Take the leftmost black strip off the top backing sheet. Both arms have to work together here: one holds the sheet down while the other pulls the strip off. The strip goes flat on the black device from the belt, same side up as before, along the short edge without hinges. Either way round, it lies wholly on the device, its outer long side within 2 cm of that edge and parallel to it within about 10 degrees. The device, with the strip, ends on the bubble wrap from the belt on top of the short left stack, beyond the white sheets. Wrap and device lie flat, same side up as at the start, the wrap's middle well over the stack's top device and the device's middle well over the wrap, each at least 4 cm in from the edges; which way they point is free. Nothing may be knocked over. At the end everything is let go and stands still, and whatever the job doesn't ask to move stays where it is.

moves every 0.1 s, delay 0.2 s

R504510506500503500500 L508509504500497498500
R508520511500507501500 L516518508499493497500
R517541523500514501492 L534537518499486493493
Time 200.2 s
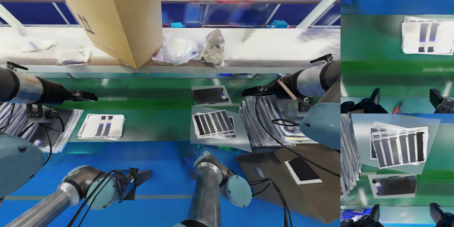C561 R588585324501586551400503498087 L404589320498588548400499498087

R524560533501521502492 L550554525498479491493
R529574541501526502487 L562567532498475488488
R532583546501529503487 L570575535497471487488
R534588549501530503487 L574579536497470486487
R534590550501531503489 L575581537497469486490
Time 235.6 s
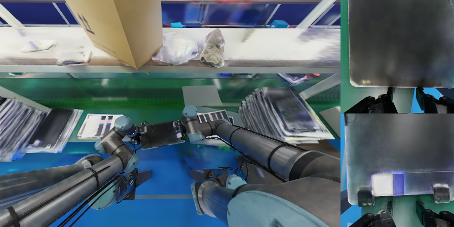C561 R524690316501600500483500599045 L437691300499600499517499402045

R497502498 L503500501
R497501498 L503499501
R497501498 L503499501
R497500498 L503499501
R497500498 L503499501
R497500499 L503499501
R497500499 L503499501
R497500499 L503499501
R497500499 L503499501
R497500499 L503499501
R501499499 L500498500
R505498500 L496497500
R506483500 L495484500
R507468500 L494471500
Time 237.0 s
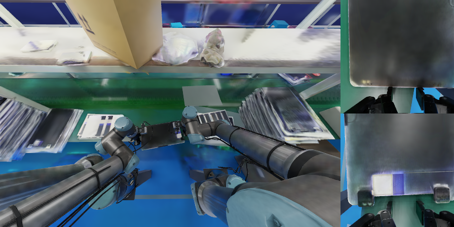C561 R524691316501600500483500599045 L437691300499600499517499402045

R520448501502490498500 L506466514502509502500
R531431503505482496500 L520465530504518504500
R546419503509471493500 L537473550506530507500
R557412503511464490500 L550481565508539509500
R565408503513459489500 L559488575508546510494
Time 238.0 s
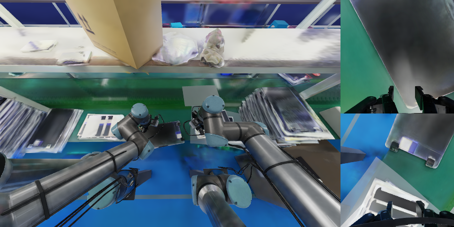C561 R549650318509598519435491576045 L457680327490599514460509409039

R571404502515454487500 L570497585510552512495
R570404502515454487500 L570497585510552513500
R570403502515454487500 L568498582510552513500
R570403502515454486500 L567499580510552513500
R561414502514460488500 L566500577509550512495
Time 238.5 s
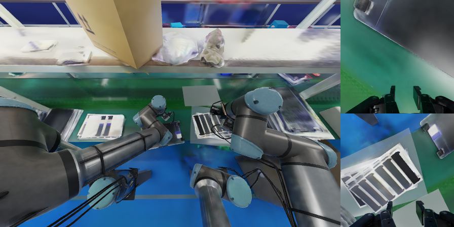C561 R571622318508593537407493536045 L478679352490595529418508444034

R553425502512466489500 L565501574509548512500
R537446501509476492500 L568502575507536509500
R523465500506485495500 L571504577505524506500
R512481500504492497500 L574507578503513503500
R506490500502496498500 L576509578501506501500
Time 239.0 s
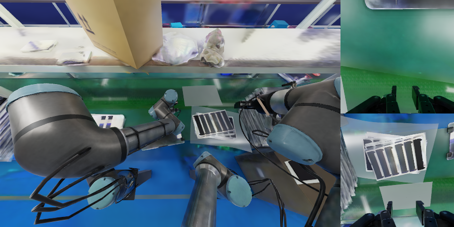C561 R587600319502587549400501501045 L499679375496591541401501488029

R502495500 L578512577
R501497500 L579514576
L569513565
L559512555
L540509537
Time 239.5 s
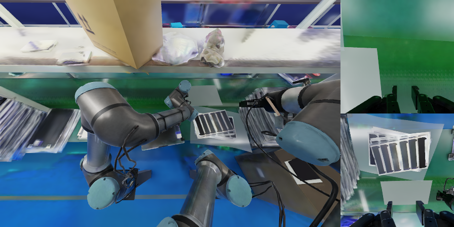C561 R588597319501586551400503498045 L523682398497591542400500494029

L525506523
L514503512
L507502505
L503501502
hold
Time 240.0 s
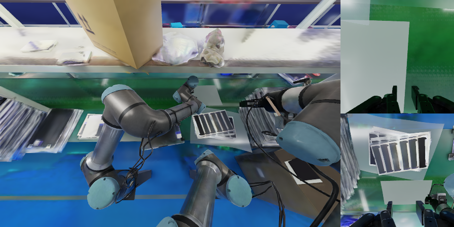C561 R588597319501586551400503498045 L532684407497591542400500494029

hold
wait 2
L499509500500501500500
L498518501500502500500
L498521501
L498523501
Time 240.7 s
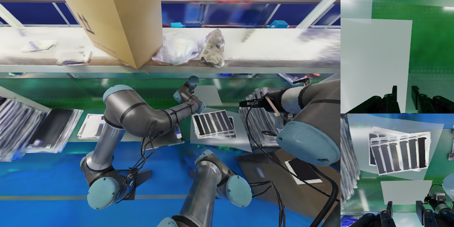C561 R588597319502586551400503498045 L533685407498591542400500494029

L498519501
L498515501
L499510501
L499506501
L499504501
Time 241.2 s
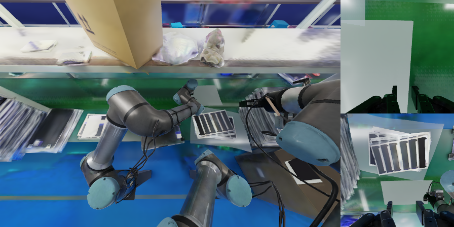C561 R588597319502586551400503498045 L533691407498591542400500495029

L499502501
L499502501
L499501501
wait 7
L499502500
L499503500
L499503500
L499503500
L498503500
L498503500
L498503500
L498503500
L498503500
L498503500
L498503500
L498503500
L498503500
L498503500
L498503500
L498501500
L498500500
L498500500500500501470
L498500500500500501470
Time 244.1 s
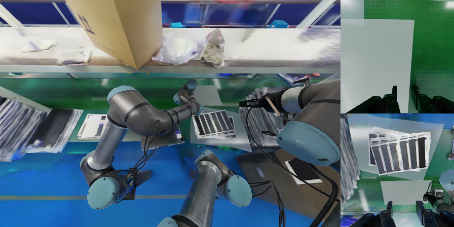C561 R588597319502586551400503498045 L533691408499591542400501495029

L498500500500500501470
hold
L497500500500500501479
L498498497500500500491
L497497497500500500491
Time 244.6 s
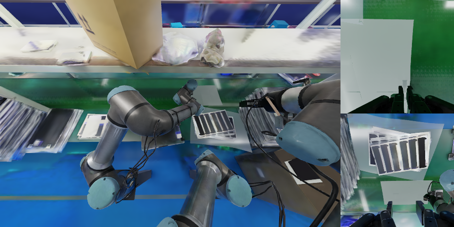C561 R588597319502586551400503498045 L533691408498591542400500495009

L498497498500500500491
L499497498
L499497499
L500497499
L500497500
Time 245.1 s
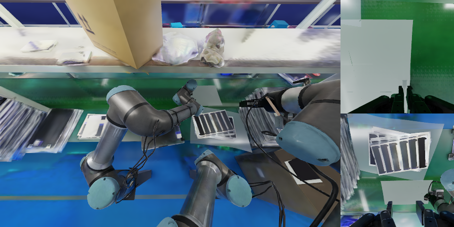C561 R588597319502586551400503498045 L532691407498591542400500495009

L500498500
hold
hold
hold
L491493502
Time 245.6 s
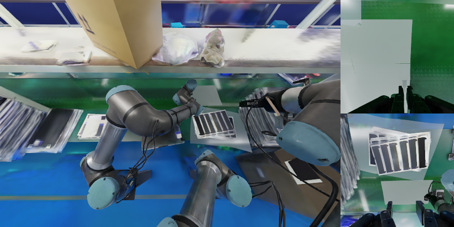C561 R588597319502586551400503498045 L532691407498591542400500495009

L482486503
L472480505
L465477506
L445479505
L426483503
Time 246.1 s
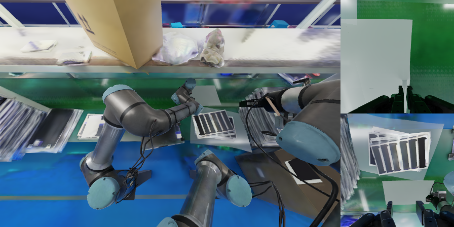C561 R588597319502586551400503498045 L528687408498591542400500495009

L409487500
L397491498
L391494497
L388496496500499500491
L386496496
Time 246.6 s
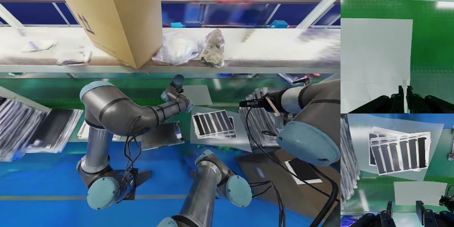C561 R588597319502586551400503498045 L503683408498591542400500495009

L386497495
L385497495
L385497495
L385497495500499500491
L385497495
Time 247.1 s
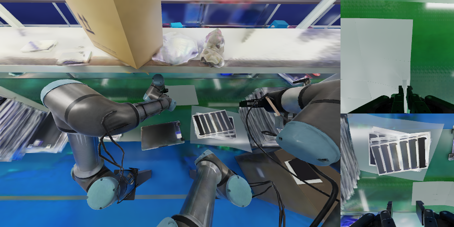C561 R588597319502586551400503498045 L469681408498591542400500495009

L385497495
L385497495
L385497495500499500491
L385496495
L385496495
